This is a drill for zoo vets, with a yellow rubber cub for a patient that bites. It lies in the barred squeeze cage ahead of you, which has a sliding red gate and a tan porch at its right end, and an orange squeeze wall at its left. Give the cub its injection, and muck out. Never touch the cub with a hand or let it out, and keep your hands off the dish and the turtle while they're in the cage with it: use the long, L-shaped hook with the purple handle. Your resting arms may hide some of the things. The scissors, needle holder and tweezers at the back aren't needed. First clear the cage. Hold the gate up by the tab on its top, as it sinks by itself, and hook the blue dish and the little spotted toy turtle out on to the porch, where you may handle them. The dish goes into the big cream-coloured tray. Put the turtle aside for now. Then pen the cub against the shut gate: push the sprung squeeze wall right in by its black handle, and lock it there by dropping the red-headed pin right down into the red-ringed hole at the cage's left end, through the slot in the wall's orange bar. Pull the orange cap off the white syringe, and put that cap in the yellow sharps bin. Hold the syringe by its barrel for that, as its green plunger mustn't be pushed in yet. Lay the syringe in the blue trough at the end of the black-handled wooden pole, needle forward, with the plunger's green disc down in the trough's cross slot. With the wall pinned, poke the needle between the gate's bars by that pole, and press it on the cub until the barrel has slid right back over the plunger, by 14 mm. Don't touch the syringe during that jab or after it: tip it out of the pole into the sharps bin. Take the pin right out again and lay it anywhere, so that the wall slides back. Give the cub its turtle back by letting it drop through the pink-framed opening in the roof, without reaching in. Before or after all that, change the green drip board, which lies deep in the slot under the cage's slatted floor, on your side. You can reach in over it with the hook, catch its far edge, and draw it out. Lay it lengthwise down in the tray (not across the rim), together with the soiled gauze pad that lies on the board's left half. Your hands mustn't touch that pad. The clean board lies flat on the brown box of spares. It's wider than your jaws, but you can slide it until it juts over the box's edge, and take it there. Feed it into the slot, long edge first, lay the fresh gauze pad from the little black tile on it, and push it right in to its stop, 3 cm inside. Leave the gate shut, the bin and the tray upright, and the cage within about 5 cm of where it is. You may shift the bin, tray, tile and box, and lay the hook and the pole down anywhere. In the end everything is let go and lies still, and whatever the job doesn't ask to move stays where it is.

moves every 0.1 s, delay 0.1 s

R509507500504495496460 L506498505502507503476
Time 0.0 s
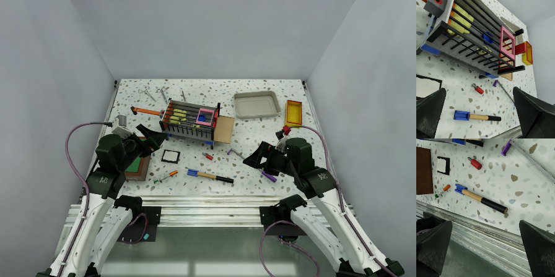C561 R543675323447562558577563504087 L453660342536533587571430497086

R518514500507490493460 L512497510505514506476
R524520499511485489468 L518495515508521508482
R524522497512480487495 L521489518512525509500
R519519494515475487500 L523480518516528509500
R517518493516473487500 L524473517520530509500
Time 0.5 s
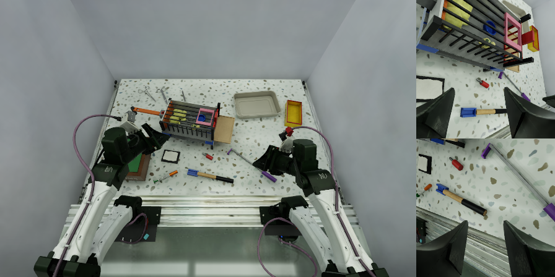C561 R552682325450564558583555511046 L457666346546540579574434489063

R517518493516472487500 L523467518523530508500
R515518493516472487500 L522467518524530507500
R514518493516471487500 L522471517523530507500
R513519493516472487500 L521472517523531507500
R512519494516472487500 L522473516523531507500
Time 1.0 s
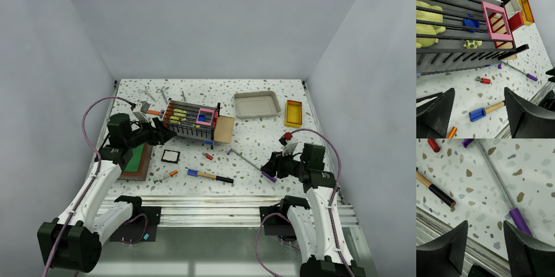C561 R561689324448564556585536537046 L463666352566537565572443460063

R512518495517473487500 L522475516523531506500
R511517496517473488500 L523477515522531505500
R511516496517474488500 L524479515522532505500
R510515496517474489500 L525480515521532504500
R509515496517474489500 L526482514520532504500
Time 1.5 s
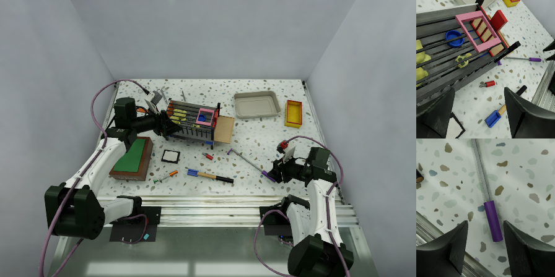C561 R568698323447567552578514561046 L469663360581533548558457431063

R503509497514480493500 L529485511518532503500
R497503498510485497500 L530488510517532502500
R493497499508490500500 L532490509516532502500
R492495499505493503500 L533491509515532502500
R491495498503495504500 L534492509515532501500
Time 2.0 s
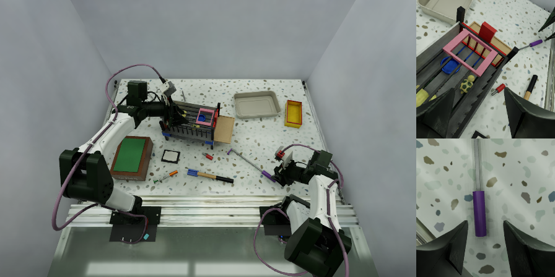C561 R572702323446568550567499574046 L479662370591533525534473410063

R491496498502497505500 L534493507514531501500
R492496498501498505500 L524494499510524499500
R494497498501499504500 L522496495508522499500
R497498499 L520496492507520498500
L522494497507520497500
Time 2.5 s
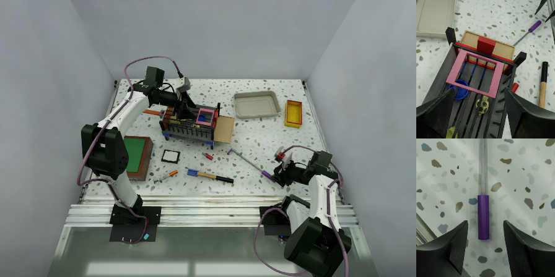C561 R570701322442564549564499577046 L488663377593536504509488401063

L518494494505516497500
L515495490503514496500
L513494489502513496500
L514491491503513495500
L515492492503512495500
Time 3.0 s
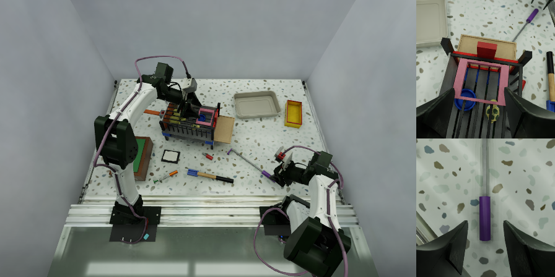C561 R570701322441564550564500577046 L493665379592538493494495400063

L514494490502512495500
L514493490501511495500
L514491492501511494500
L511490490500508494500
L509489488499506494500
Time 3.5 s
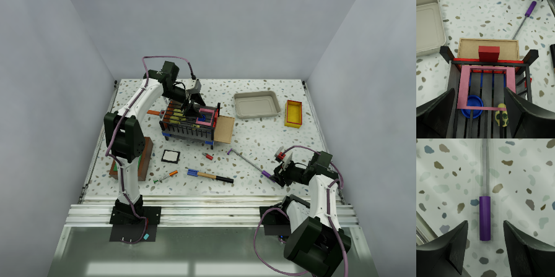C561 R570701322441564549564500577046 L496668380591539486484501401063

L507487488498505494500
L507486488498504494500
L507486488497504494500
L507486490498504494500
L507487491498503495500
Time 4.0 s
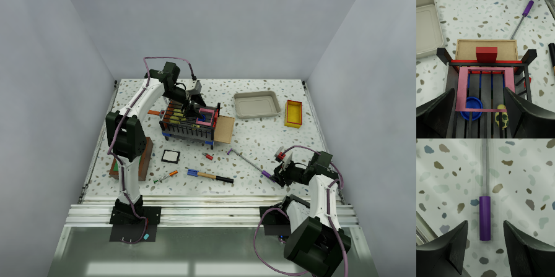C561 R570701322441564549564500577046 L497667379591538483482500402063

L505489494499502496500
L503494497
L500496499
L499498501
L499499501
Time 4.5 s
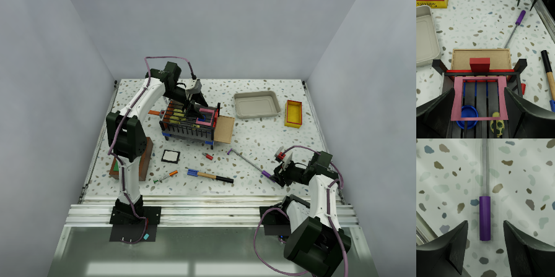C561 R570701322441564549564500577046 L498664377592534481480499402063

L499500502
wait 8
R497510501 L509504499
R495517502500499500500 L517508496
R494519501 L518509495
R495516502 L520509492
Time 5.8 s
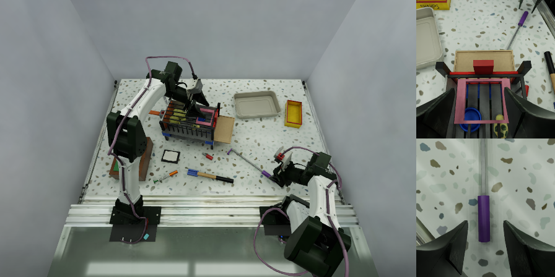C561 R569705322441564549564500577046 L501667377592533481480499402063

R497512505 L517505494
R497512504 L514503496
R496511503 L511503496
R497507502 L508502497
R497506503 L507503496
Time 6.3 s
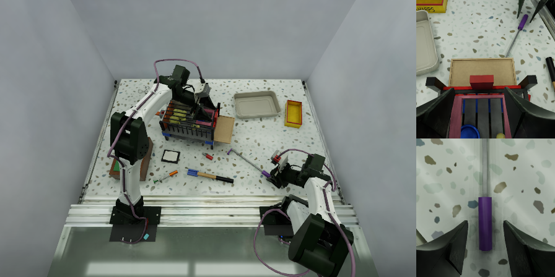C561 R569709323441564549564500577046 L507668376592533480479500402063

R497507502 L507503495
R496510501 L508503494
R496510501 L509503494
R497508501 L507502495
R498504501 L504501496
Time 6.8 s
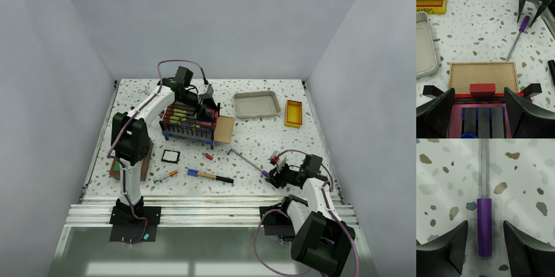C561 R568711324441564550564500577046 L510669376592533480479500402063

R498504499 L501500496
R497504498 L499501496
R497504498 L499501495
R497504498 L499501495
R497504497 L500500496
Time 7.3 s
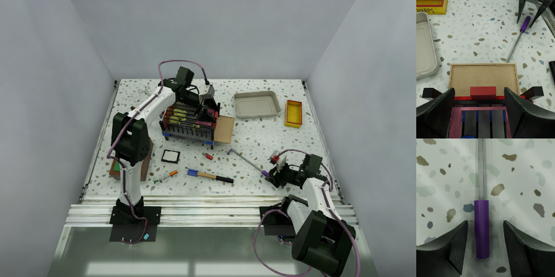C561 R568711324441563551565499576046 L510670375592533481480499402063

R497504497 L500499498
R498504496
R499504496 L499502500
R500504495 L499503500
R500504495
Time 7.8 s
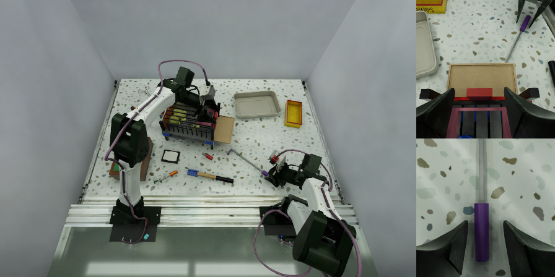C561 R568711325441562551564498577046 L510669374592534482480500402063

R500504495
R500504495
R500504495
R500504495497500500460 L500500501500501500460
R500504495497500500460 L500500501500501500460
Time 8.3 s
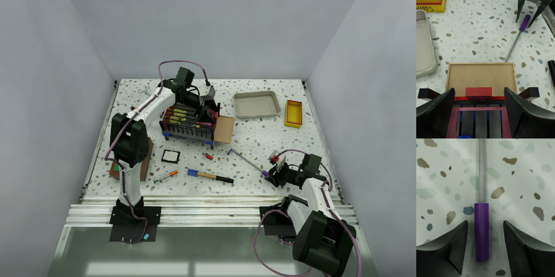C561 R568711325440562551564499577040 L510670374592535481480500402057

R501504496497500499466 L500500500499501500460
R501503496498500499483 L500499501499501500471
R501503497498500498483 L500499501500501500471
R501503497498500498483 L500500501499501500471
R501503496 L500503501
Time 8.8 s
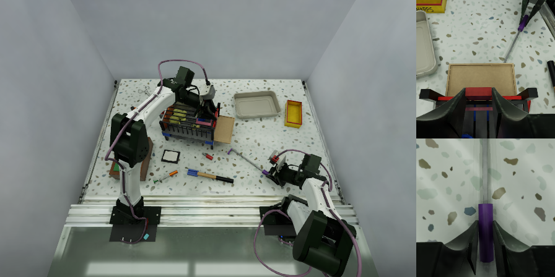C561 R567711325440562551564499577018 L510669374592535481480500402030

R501504496 L500504501
R501504496 L501504500
R501504496 L501503500
R502504496 L501502500
R502504496
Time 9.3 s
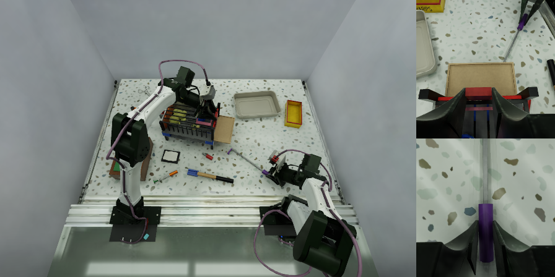C561 R567711325440562550564499577018 L510669374592535480479500402030

R501504496
R501503496
R502503496
R501489495
R501474495
R501474496
R511465505499499498490
R518460513500498497490
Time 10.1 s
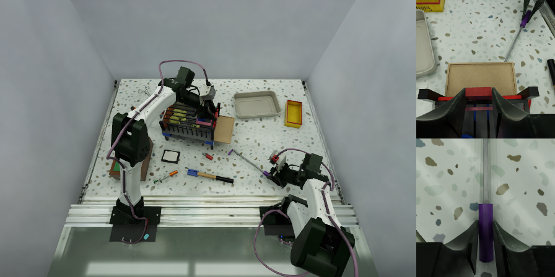C561 R568709323442565548564501577018 L510669374591535480479500402030

R519462515501497497490
R523463522503495497490
R524467524504493498490
R528466530504492499490
R527462537506491500490
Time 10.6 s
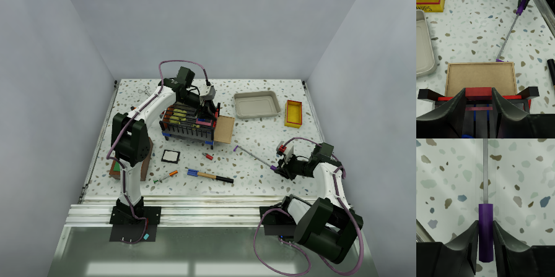C561 R576699329442570542561504579018 L510669374591535480479500402030

R523460539508489502490
R518459539508489503490
R510459541508488506490 L501496500
R501459542508488508490 L501492500
R494458544508487509490 L501488500
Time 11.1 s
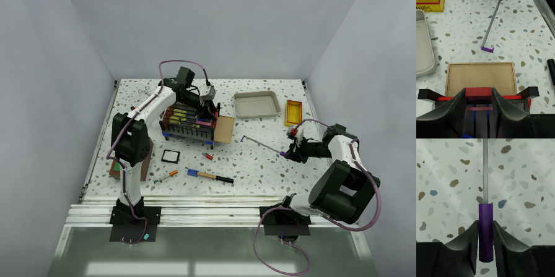C561 R586691343437569536551502586018 L510669374591535480479500402030

R485462546507486509490 L501484500
R479465547506484509490 L501482500
R477468547505484508490 L501482500
R475474546505485507490 L501482500
R474479544504486506490 L501483500
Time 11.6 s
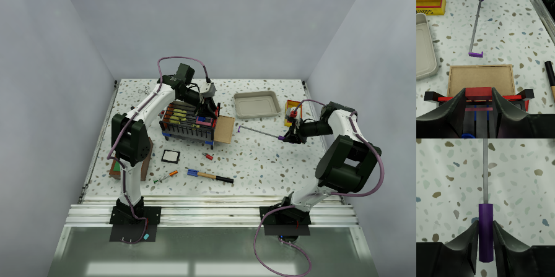C561 R582685360430567523533502594018 L510665374591535480479500402030

R473482538504488505490 L501483500
R480483526504492505490 L500487500
R477485517504496506490 L501491500
R471486514504498507490 L501495500
R466487515504498507490 L501495500
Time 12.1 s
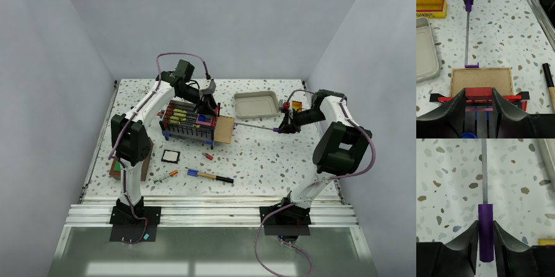C561 R580686368430569516523501597018 L510662374591535480479500402030

R465486514504499508490 L501495500
R462486514504499511490 L501495500
R459484514505499513490 L501496500
R456483515506499515490 L500496500
R454481515506498516490 L501496500
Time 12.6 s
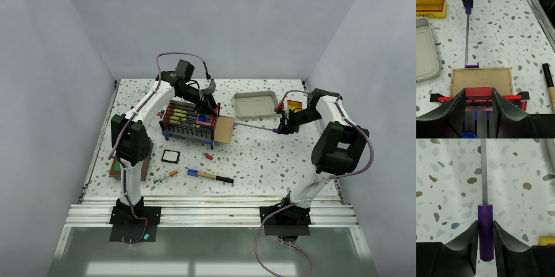C561 R580690368435575514523502597018 L510662374591535480479500402030

R451479516507498517490 L501496500
R449477516507498518490 L501496500
R448476516508498519490 L500496500
R448473516508498520490 L500497500
R448471516509497521490 L501498500
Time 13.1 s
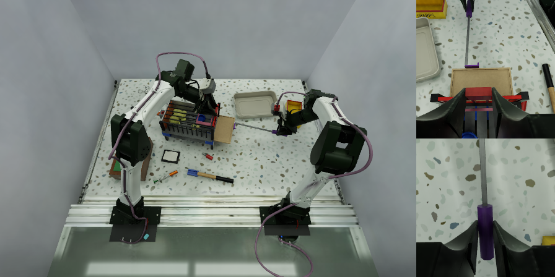C561 R579693368439578513524503597018 L510661374591535480479500402030

R448468516509497522490 L501498500
R448468516509497522490 L501498500
R448468516509497523490 L500498500
R448468516509497523490 L500498500
R448467516510497523490 L500498500
R448467516510497523490 L501498500
R457473513508497519490 L501498500
R466478511506498515490 L501498500
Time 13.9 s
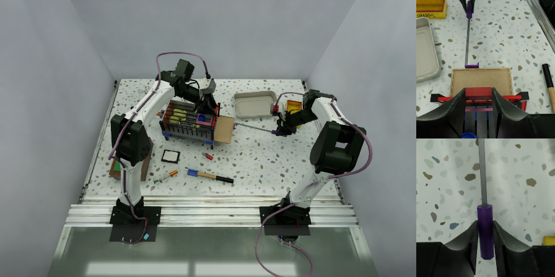C561 R579693368440579513525503597018 L510661374592535480479500402030

R474483508505498511490 L500498500
R482488505503499508490
R490493503502499504490
R498498501500500501490
R504496500
R509493499
R509483500
R508472501
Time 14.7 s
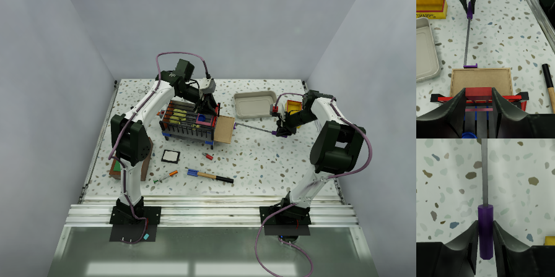C561 R580694367440579511524504597018 L510661374592535480479500402030

R506462502502500502490
R504455504503500502490
R502464502503500502490
R501473499502500503490
R501481499502501503490
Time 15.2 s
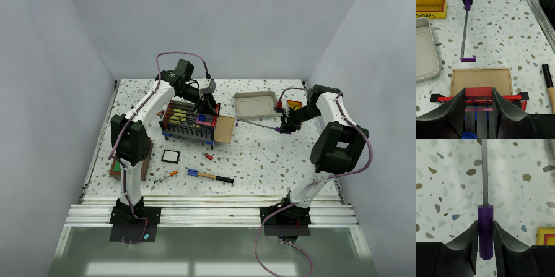C561 R582687368441580511523504597018 L510661374592535480479500402030

R501482500502501502490
R501482503503501502490
R501482503504501502490
R501484504504501502490
R500488503503500502490
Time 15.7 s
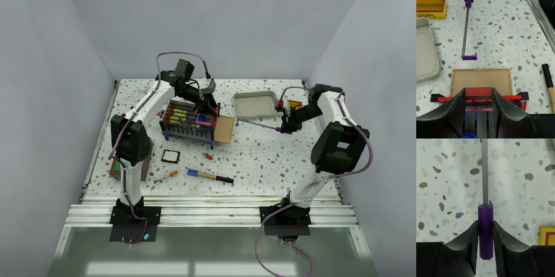C561 R582685367440580510524505597018 L510661374592535480479500402030

R498490502503500502490
R496492502502500502490
R496496501
R497496501
R498497501
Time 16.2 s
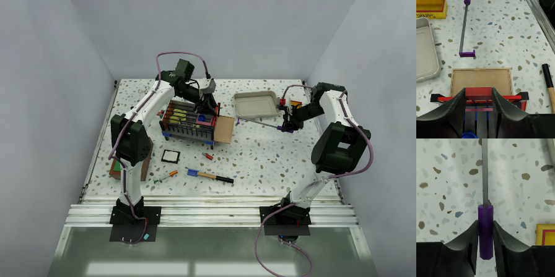C561 R582683368439579512524504597018 L510661374592535480479499402030

R499497501
hold
hold
hold
hold
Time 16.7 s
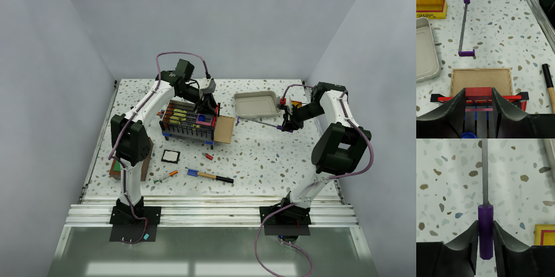C561 R582682368439578513524503597018 L510661374592535480479499402030

R512507500500498497490
R524513499501497493490
R525528499500497493490
R523544498499498492490
R515546497497498493490
R509556496496497494490
R508555498496498494490
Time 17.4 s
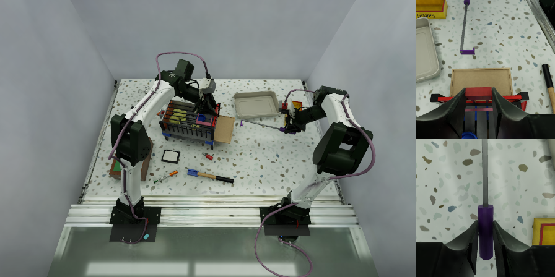C561 R587688368442580514523500597018 L510661374592535480479499402030

R507555499496498494490
R507553498496498495490
R507548498496498495490
R506544497496499496490
R506541496496499496490
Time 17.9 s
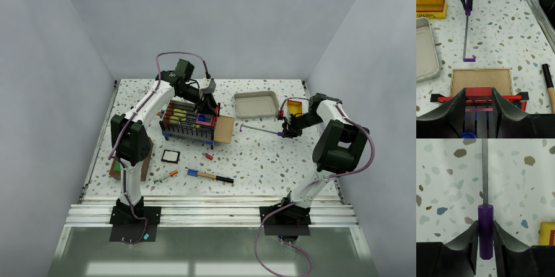C561 R588699369444581515523498597018 L510661374592535480479499402030

R505536494495499496490
R504534493495499497490
R504533493494499497490
R503534491494499497490
R503535490493499498490
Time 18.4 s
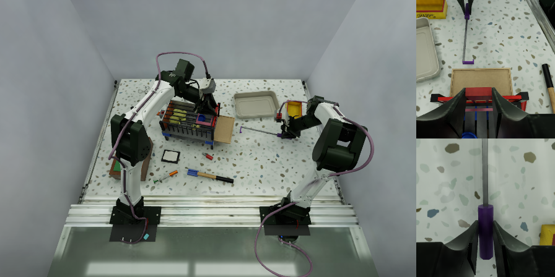C561 R589703370445582516523496597018 L510661374592535480479499402030

R502535489493499498490
R502531490494499497490
R502528489494499497490
R502525489494499497490
R502523490494499498490
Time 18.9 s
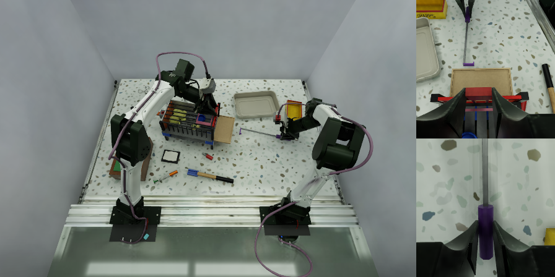C561 R589706370445582516523496597018 L510661374592535480479499402030

R502523489493499498490
R502523489493499498490
R502521490494499498490
R501514492496499498490
R501505497
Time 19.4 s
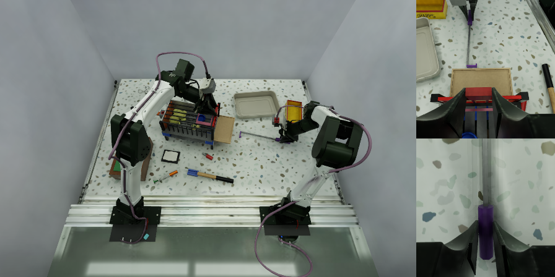C561 R589712367446583511523502597018 L510661374592535480479499402030

hold
hold
R500499500500499499519
R500498500500499499519
R500498500500499499518
R501498501
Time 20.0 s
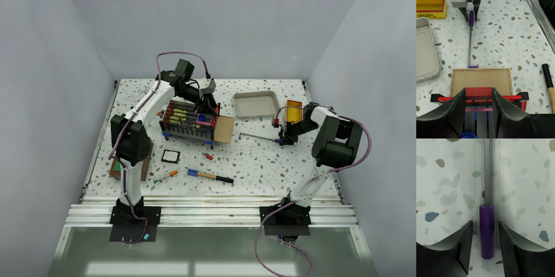C561 R589712366445583510523503597035 L510661374592535480479499402030

R502497502503499506500
R504495502506499513500
R505493501507500520500
R504491501508501525500
R503494501506501523500
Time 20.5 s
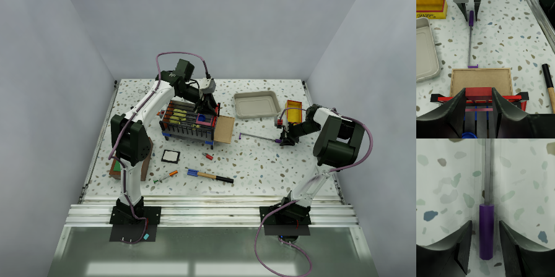C561 R590712366435575514521500598035 L510661374592535480479499402030

R501497501505501519500
R499498501504500512500
R498498501502500507500
R498499501501500504500
R498499501500500504500
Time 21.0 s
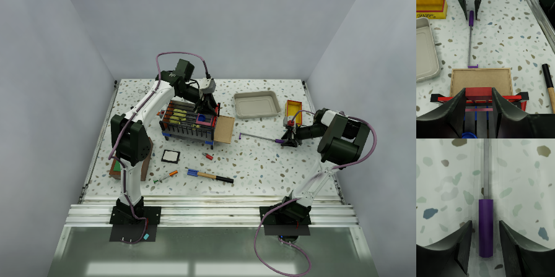C561 R591711366426565518522499598035 L510661374592535480479499402030

R499499501500500504500
R499499501500501504500
hold
hold
hold
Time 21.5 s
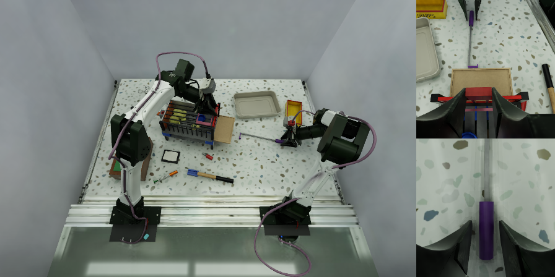C561 R590711366424563518522499598035 L510661374592535480479499402030

hold
hold
hold
hold
R501500501500500499465
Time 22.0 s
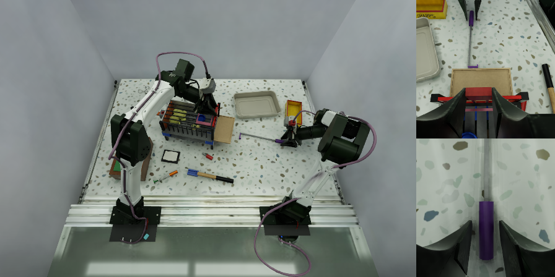C561 R590711366424562518522499597035 L510661374592535480479499402030

R501499501500500499465
R501500500500500499476
R501500500500500499483
R501500500500500499483
R501500500500500499483
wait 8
R500483500
R500467499
R498450495500503501490
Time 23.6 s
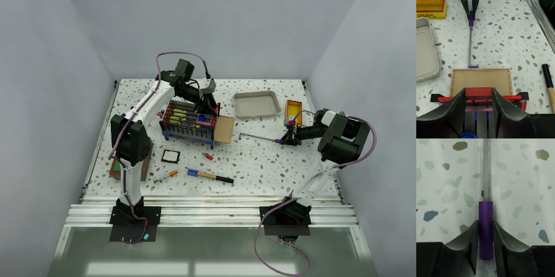C561 R591711367424562518522499598018 L510661374592535480479499402030

R495435489501506503490
R490425483502509506490
R488421480501511509490
R480427483500510511490
R471434487499508512490
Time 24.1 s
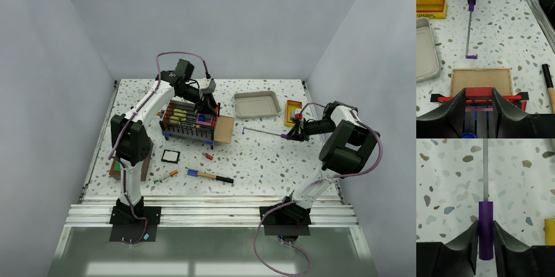C561 R592691363427564524528496596018 L510661374592535480479499402030

R460451502500503511490
R453465513500498509490
R448478520500495507490
R452486521500495506490
R468490518501498505490
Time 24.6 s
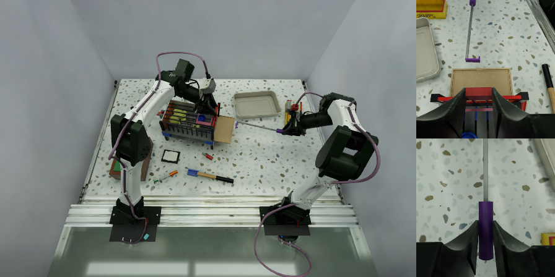C561 R580682364426564520525499597018 L510661374592535480479499402030

R476494517501500505490
R479497516501500504490
R478499515501499504490
R480497512502499504490
R484497511502499503490
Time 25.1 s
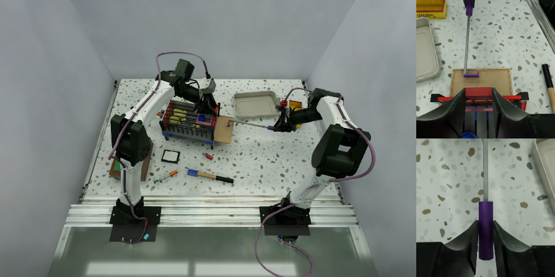C561 R572683369425564517522500597018 L510661374592535480479499402030

R487497510502500503490
R486498509501499503490
R485499508501499503490
R485499508
R485499508501499502490
